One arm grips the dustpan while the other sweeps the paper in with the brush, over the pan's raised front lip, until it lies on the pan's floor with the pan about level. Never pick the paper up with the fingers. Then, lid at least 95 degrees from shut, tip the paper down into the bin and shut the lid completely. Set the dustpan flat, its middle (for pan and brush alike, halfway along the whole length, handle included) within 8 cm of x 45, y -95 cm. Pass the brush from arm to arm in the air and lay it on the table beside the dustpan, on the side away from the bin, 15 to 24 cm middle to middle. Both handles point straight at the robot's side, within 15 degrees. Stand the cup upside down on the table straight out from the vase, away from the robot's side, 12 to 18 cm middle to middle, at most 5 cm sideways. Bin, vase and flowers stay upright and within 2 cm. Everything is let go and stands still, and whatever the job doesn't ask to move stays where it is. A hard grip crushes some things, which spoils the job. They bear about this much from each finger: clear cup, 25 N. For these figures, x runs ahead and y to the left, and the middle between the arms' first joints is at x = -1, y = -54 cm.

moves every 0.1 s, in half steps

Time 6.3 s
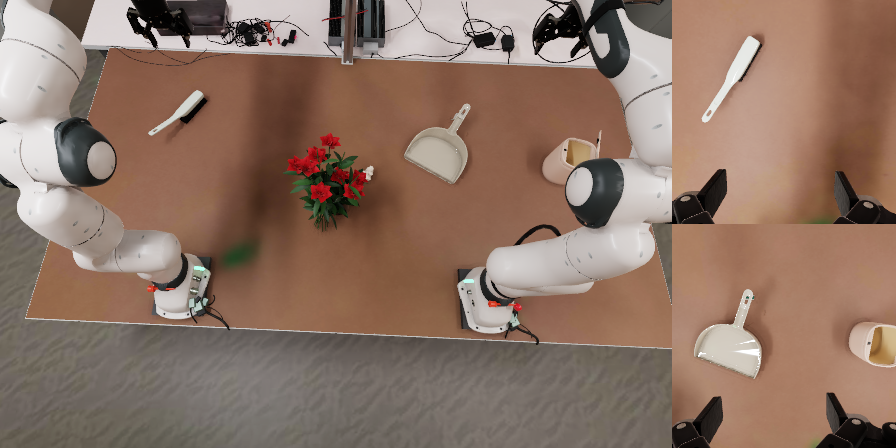C572 R643683425505600500599496485088e631639310 L387695443500600495600500498089e370641330

R521520497 L485524504503504499500
R545540496499496502500 L470550510504510500500
R565560495 L455572513507514499500
R561554495499494502500 L456564507506514501500
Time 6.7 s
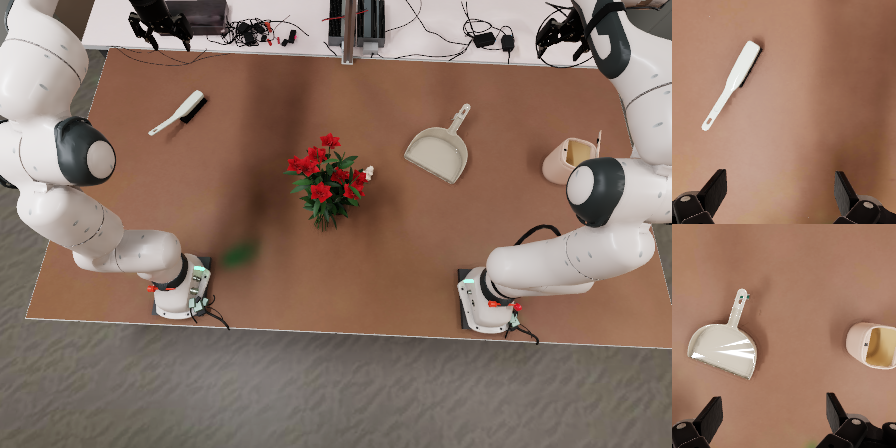C572 R648688425504600499599496486088e632639310 L385702445501600496600499495089e369641330

R563558491499494502460 L453564501507514499500
R561558490499494502460 L454562497509516500500
R566562489499492502460 L450566497509518500500
R555552489499494502460 L459550493509514500500
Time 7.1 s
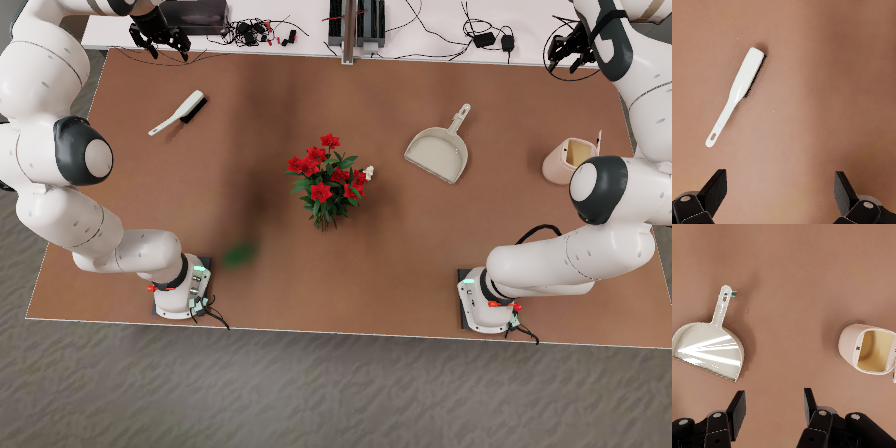C572 R656695424504600498599496487054e633639310 L379711447501600498599499490089e368641329

R557554489499494502460 L455554491509516500500
R559556489501494503460 L455556491510516498500
R566562489501492503471 L451564491510518498500
R555552489501494503486 L459552488507514499500
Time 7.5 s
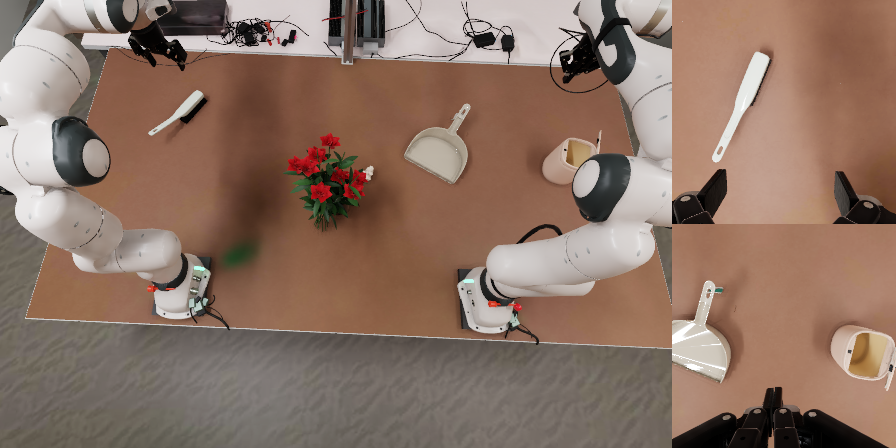C572 R666704423503600497599496490002e635639310 L372722448501600502598500483089e367641328

R556554488500494504500 L459554488508516497500
R557556489500492504500 L460556491510516498500
R564562490500492504500 L455564491511518496500
R552552490501494503500 L465550489509514496500
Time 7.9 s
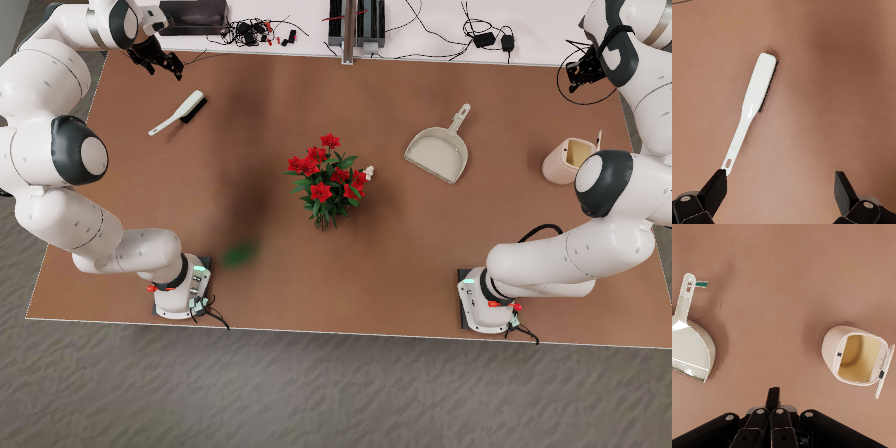C572 R675712421503600495600497493000e637640311 L365732449501600505597500476089e366641328

R554554491501494503500 L463552488509516496500
R555556489501494503500 L462554490509516496500
R562562489500492504500 L457564492510518494500
R553552489500494504500 L466552492507514495500
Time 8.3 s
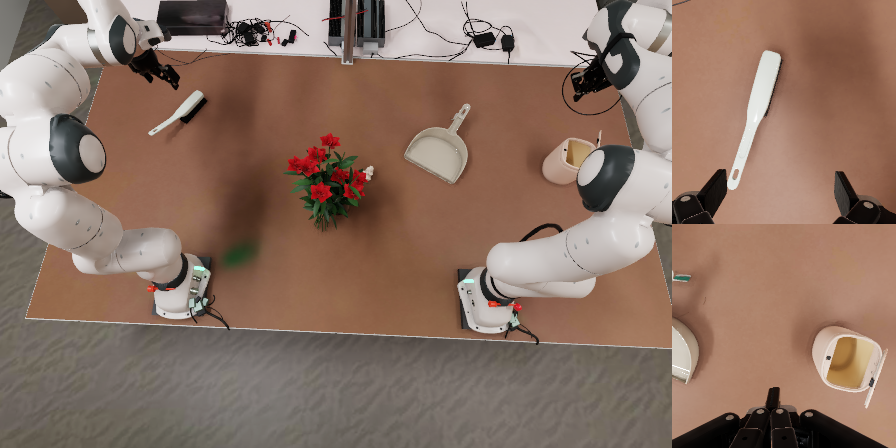C572 R684720420503600494600497495000e639641314 L359742448502600508595500469089e365641328

R555556489500494504500 L463556493509516496500
R556558490500494504500 L462562499509516496500
R562562489500494504500 L459572502510518494500
R549552491503494504500 L464560500507514495500
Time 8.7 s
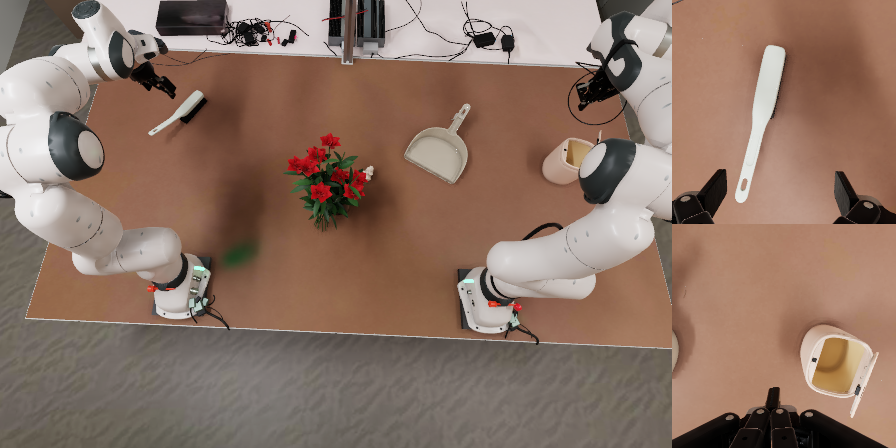C572 R693729418502600492600498498000e641642317 L353751447504599511593500463089e363641329

R552554490503494504500 L462562501507516495500
R552556490502494505500 L462564501509516496500
R558562487502494505500 L456570503510518494500
R547552490502496505500 L464558500509514496500
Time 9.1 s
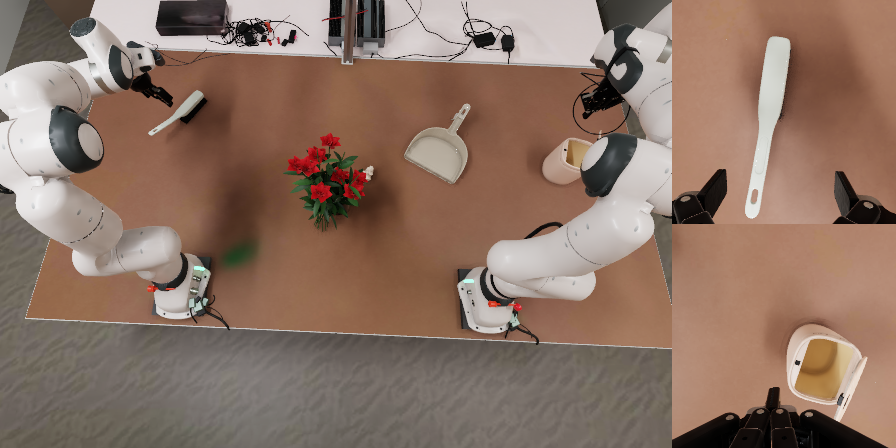C572 R700736416502600491600498500000e643643319 L348759447507599513590499457089e362642332

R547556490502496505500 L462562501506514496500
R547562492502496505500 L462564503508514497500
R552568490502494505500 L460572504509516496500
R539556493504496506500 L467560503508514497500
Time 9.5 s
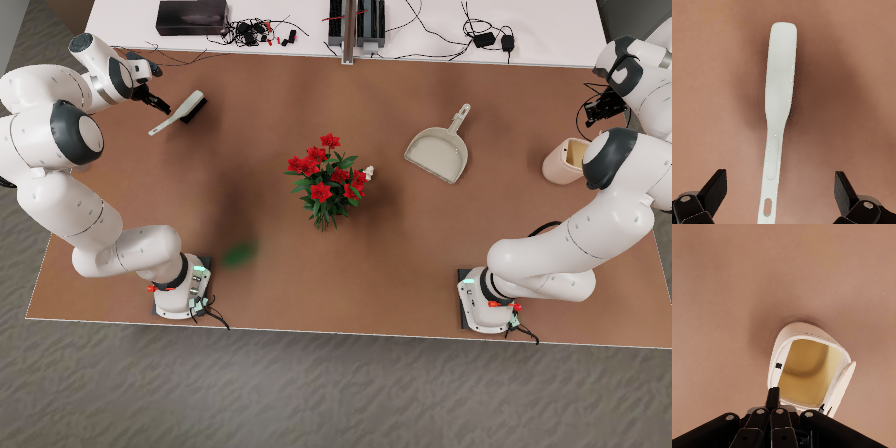C572 R709746414502599490600498502000e647646323 L341770447510598515587499450089e359645337

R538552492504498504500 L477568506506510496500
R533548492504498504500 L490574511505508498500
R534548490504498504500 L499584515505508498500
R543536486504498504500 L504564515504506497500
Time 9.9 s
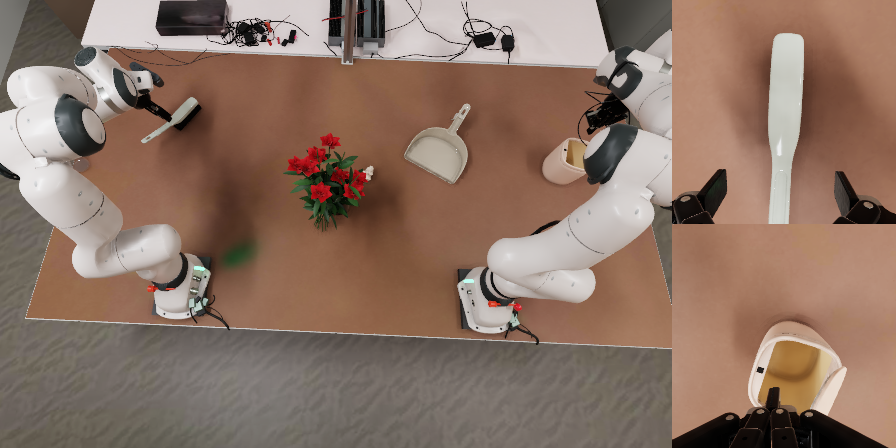C572 R715753412502599489600498503000e649648326 L339782447511598516585500447089e357648343

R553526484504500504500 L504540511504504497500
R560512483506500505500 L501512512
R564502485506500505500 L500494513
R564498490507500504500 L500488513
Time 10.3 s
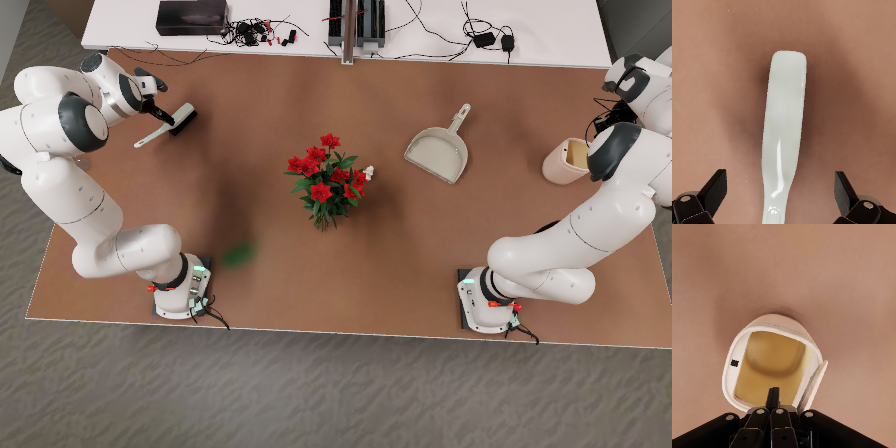C572 R723756408501599490600499503000e652649327 L339786448511598516585499447089e356650346

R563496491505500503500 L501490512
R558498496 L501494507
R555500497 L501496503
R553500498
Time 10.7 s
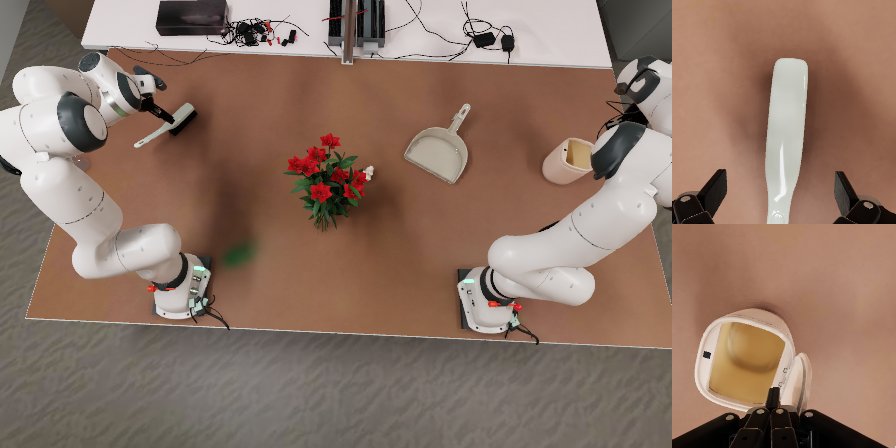C572 R732755405502600490600498502000e655650328 L339785449512598517584499446089e356650346

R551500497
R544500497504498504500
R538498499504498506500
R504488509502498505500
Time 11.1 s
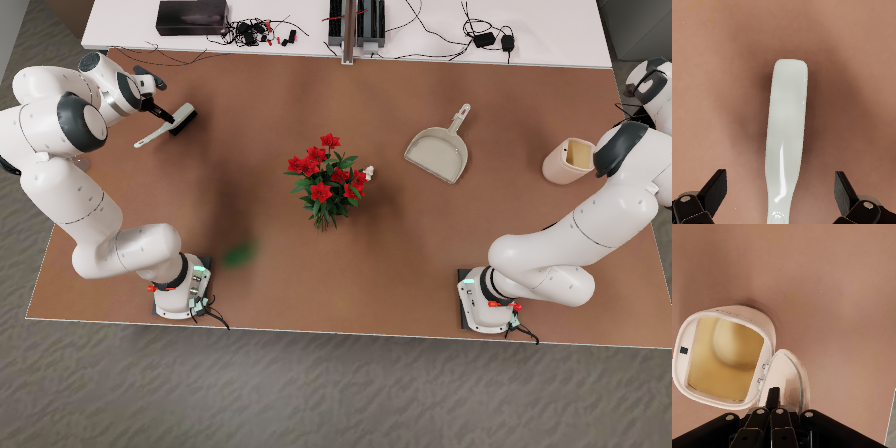C572 R738756403502600491600498503000e657652328 L339785449512598518584499446089e356650346

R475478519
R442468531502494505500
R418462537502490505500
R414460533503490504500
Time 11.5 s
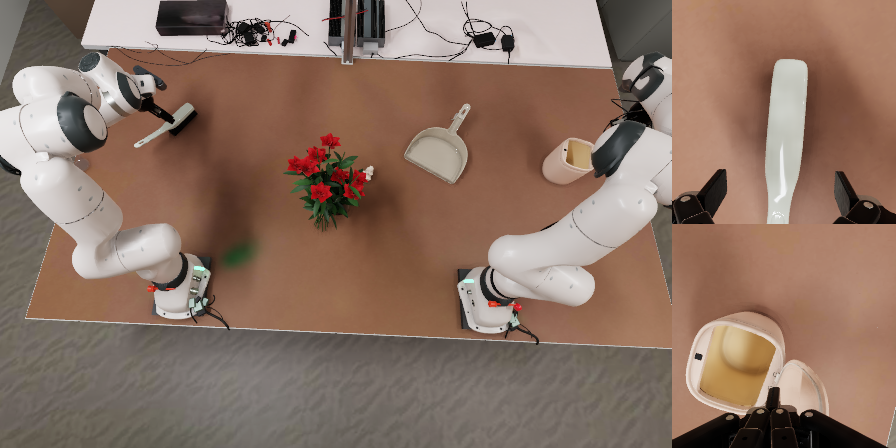C572 R733754408502600491600499507000e656651329 L339785449512598518584499446089e356650346

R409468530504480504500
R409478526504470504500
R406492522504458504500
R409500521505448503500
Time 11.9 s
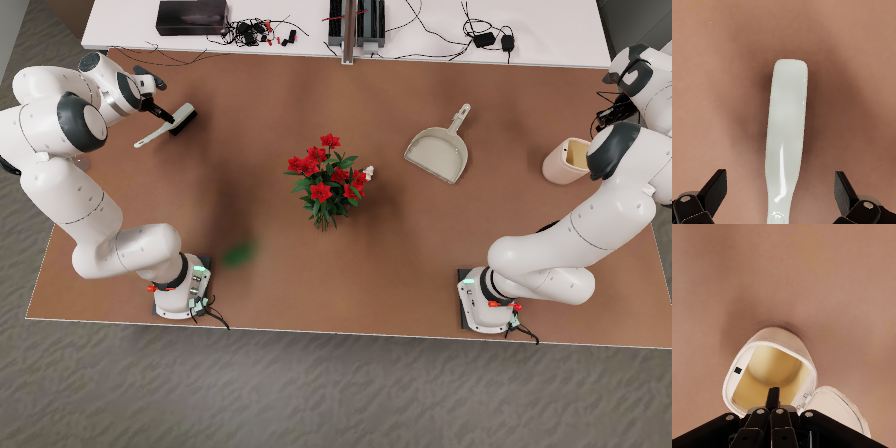C572 R721752415501600493598501522000e652650328 L339785449512598518584499446089e356650346

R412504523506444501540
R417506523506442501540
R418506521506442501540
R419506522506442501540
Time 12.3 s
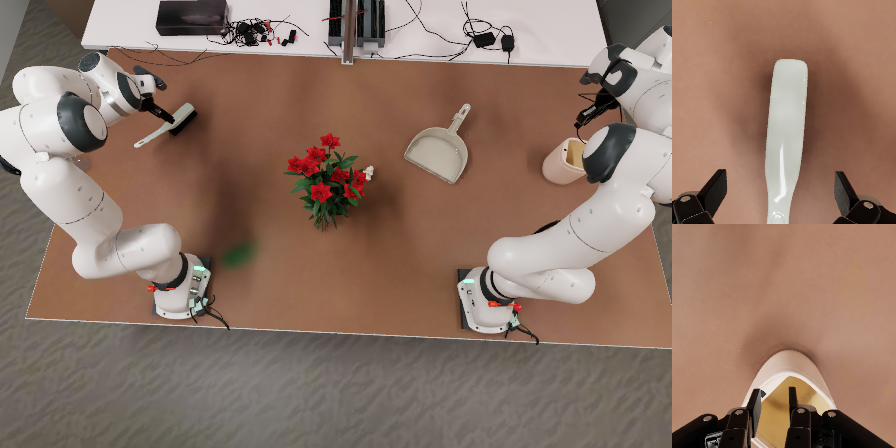C572 R708754421500600496588502548034e649649328 L339785449512598518584499446089e356650346

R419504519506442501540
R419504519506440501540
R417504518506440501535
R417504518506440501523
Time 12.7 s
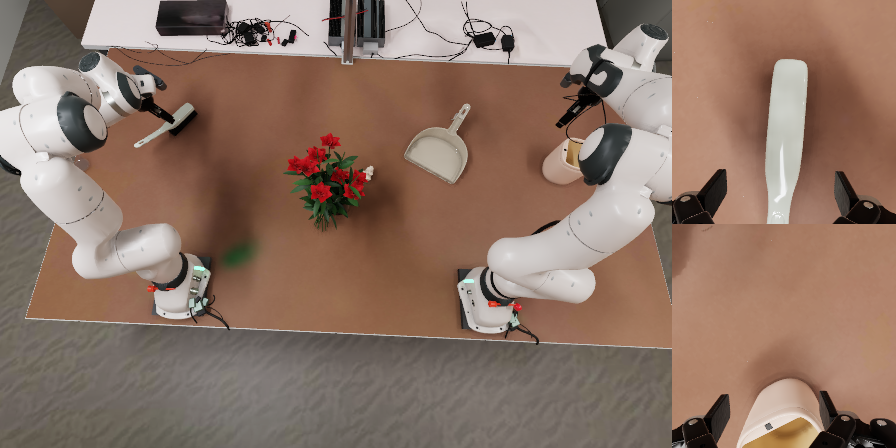C572 R697757427499600498570502571083e647648328 L339785449512598518584499446089e356650346

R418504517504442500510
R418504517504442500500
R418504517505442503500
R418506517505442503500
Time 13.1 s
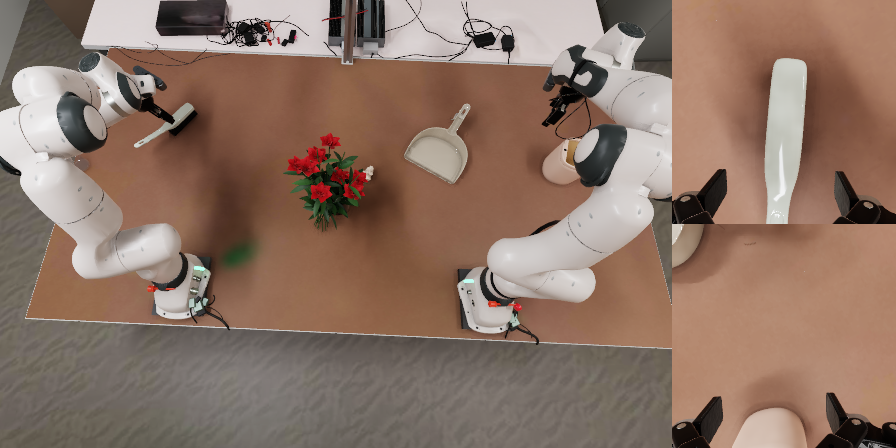C572 R686759431498600499550502587088e645648329 L339785449512598518584499446089e356650346

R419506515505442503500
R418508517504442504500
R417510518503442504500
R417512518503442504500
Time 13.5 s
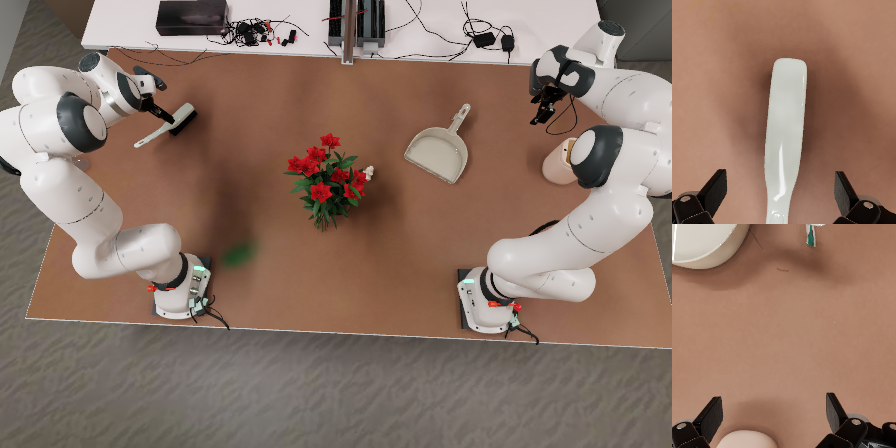C572 R674760435496600499522502597088e643648329 L339785449512598518584499446089e356650346

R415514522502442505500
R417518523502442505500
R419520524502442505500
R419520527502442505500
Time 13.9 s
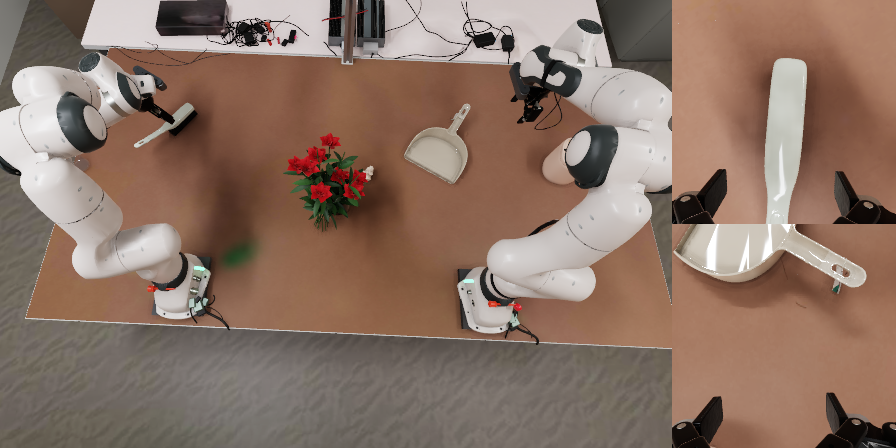C572 R659763438493600497489502599088e641649331 L339785449512598518584499446089e356650346

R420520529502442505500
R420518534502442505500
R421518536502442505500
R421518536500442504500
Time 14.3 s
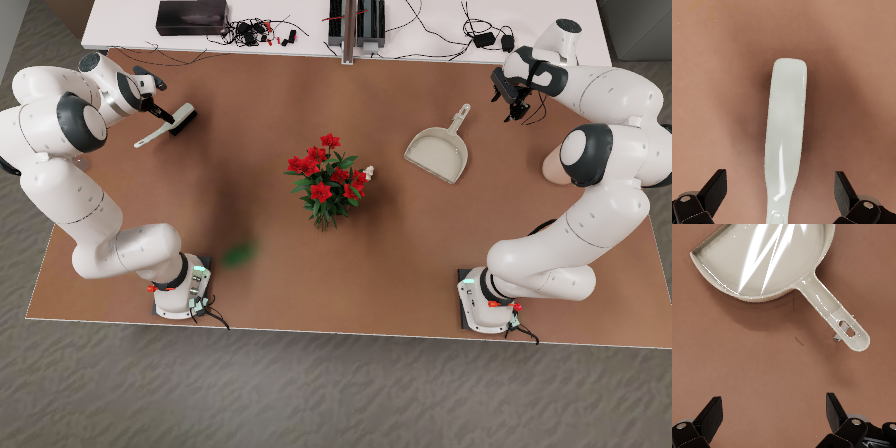C572 R646766441491599496461500592088e640651334 L339785449512598518584499446089e356650346

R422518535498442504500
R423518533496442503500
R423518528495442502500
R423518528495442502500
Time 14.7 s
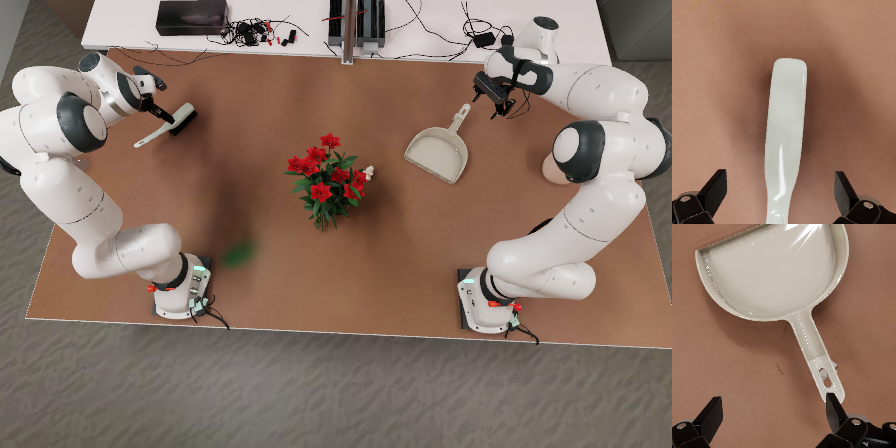C572 R633769445490599493437500578088e639654339 L339785449512598518584499446089e356650346

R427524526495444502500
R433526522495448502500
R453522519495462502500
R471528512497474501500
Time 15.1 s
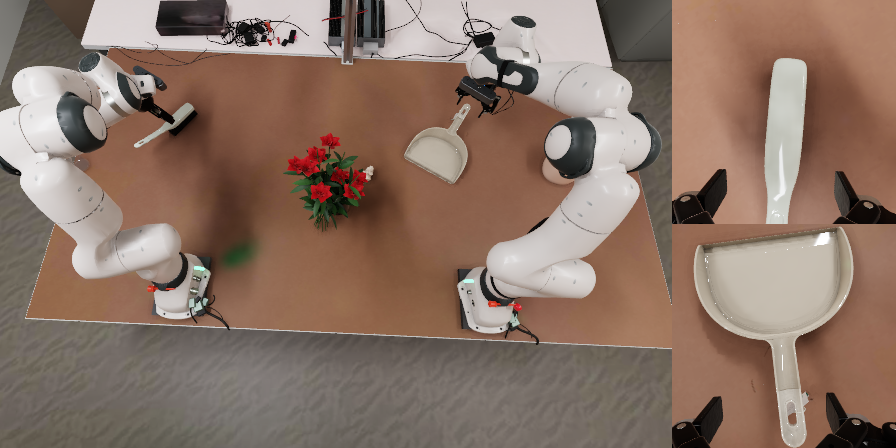C572 R623773447491599489421499561088e637658344 L339785449512598518584499446089e356650346

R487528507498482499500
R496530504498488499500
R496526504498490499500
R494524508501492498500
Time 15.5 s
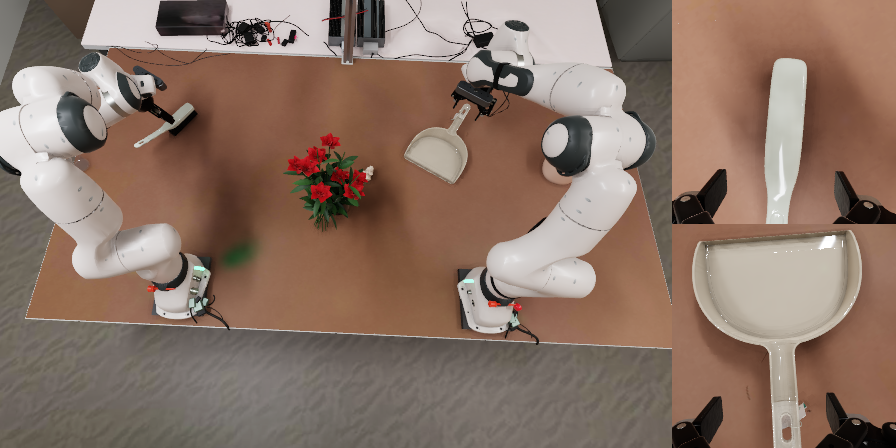C572 R622777446491599487418500558088e637660346 L339785449512598518584499446089e356650346

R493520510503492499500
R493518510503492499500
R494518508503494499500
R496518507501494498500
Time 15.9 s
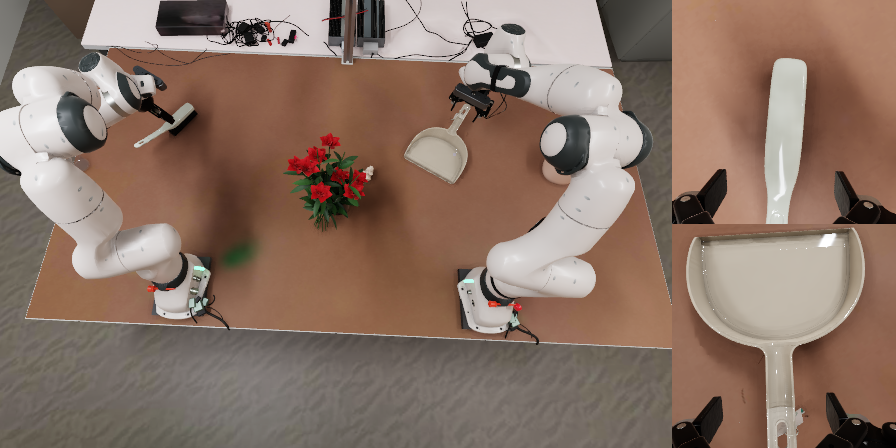C572 R621780446491599487417500556088e637661347 L339785449512598518584499446089e356650346

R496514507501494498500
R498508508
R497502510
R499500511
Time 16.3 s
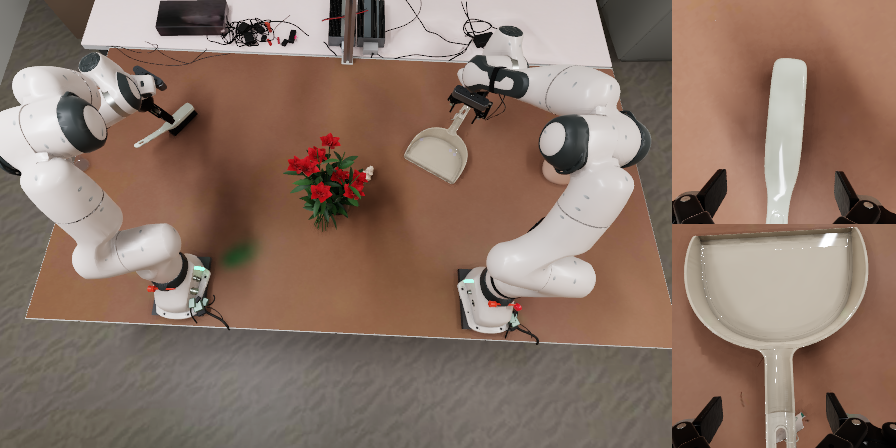C572 R620782446491599486417501555088e637662348 L339785449512598518584499446089e356650346

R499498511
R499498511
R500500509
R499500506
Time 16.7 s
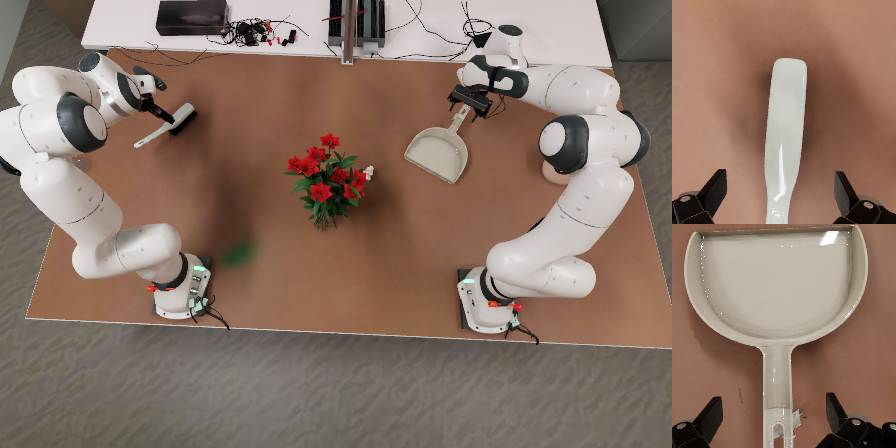C572 R620781447492599487416501554088e637662348 L339785449512598518584499446089e356650346

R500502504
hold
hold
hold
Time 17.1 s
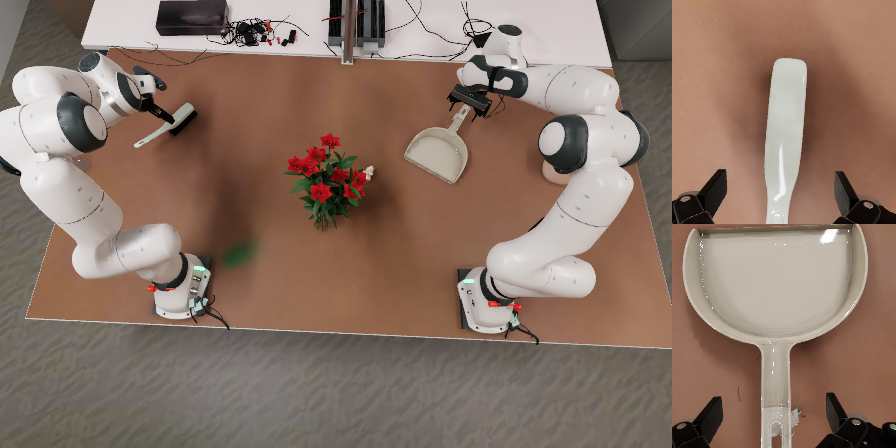C572 R620782448492599487416501554088e637662349 L339785449512598518584499446089e356650346

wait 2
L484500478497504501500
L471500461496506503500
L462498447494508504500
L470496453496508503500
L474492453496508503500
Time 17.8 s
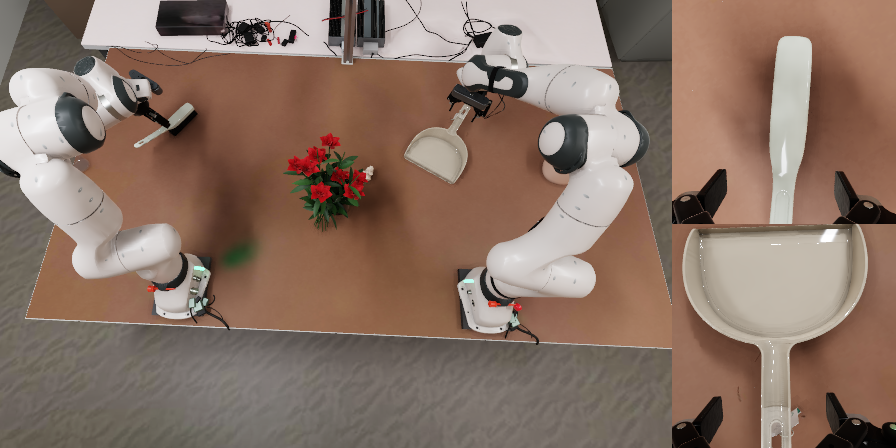C572 R620782448492599487416501554088e637662349 L335786444511598516584500446089e356649345

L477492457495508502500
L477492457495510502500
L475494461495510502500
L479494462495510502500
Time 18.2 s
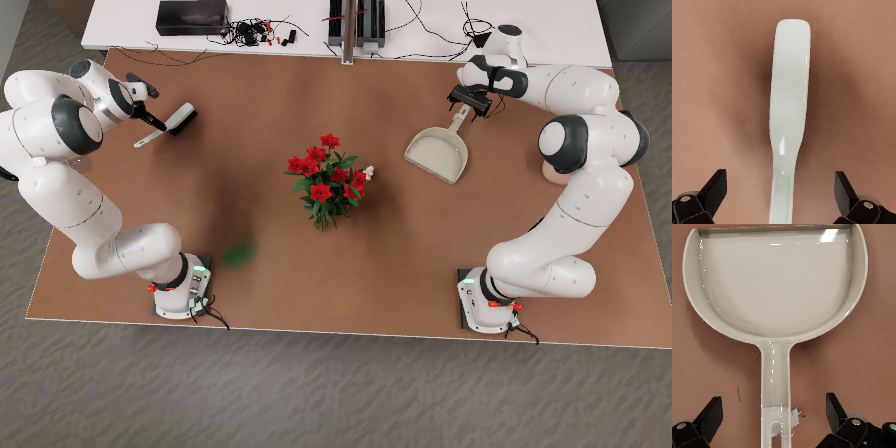C572 R620782448492599487416501554088e637662349 L332785441511598515583500445089e355648343

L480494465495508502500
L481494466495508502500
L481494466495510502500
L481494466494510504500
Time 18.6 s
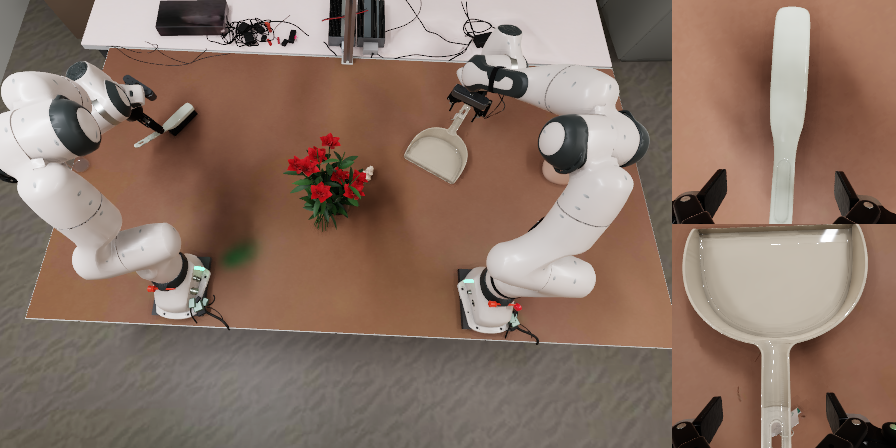C572 R620782448492599487416501554088e637662349 L331785438510598515583500444089e355648342

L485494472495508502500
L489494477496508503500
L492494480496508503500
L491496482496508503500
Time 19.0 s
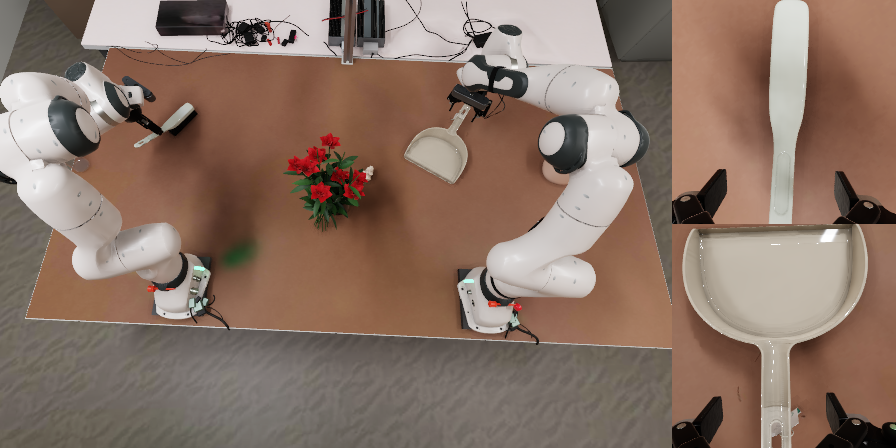C572 R620782448492599487416501554088e637662349 L330785437510598514582500443089e355647341

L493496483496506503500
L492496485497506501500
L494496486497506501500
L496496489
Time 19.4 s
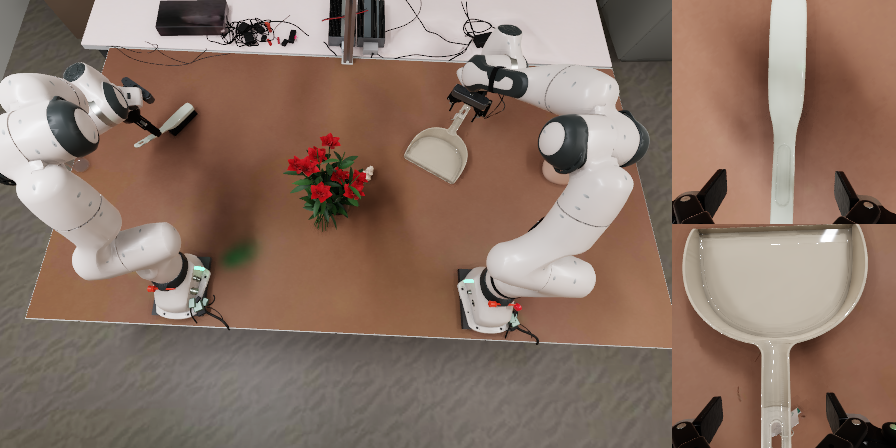C572 R620782448492599487416501554088e637662349 L329785436509599513581500442089e355647340

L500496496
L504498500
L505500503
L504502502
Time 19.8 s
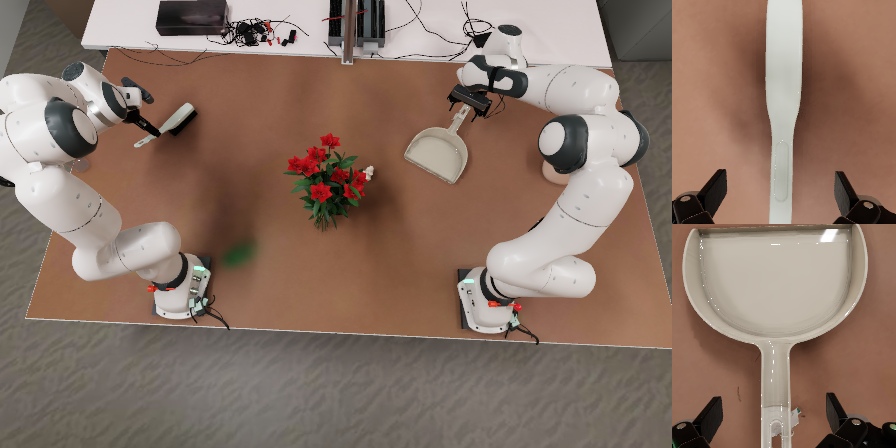C572 R620782448492599487416501554088e637662349 L329784435510599513580500441089e355647339

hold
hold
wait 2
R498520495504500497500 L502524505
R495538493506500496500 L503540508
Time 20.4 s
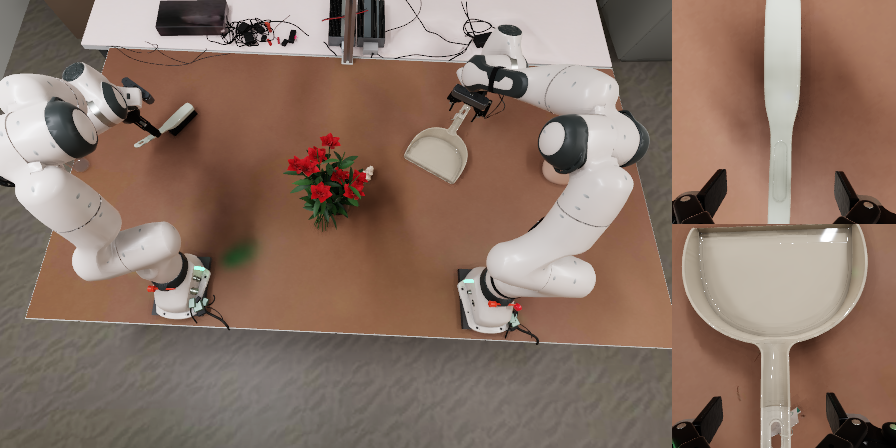C572 R620782448492599488416500554088e637662349 L329785434510599512580499440089e355647340

R496542491506500496500 L504544511
R495548488504502496500 L502552514
R495546488 L502552519
R496544494 L501548521
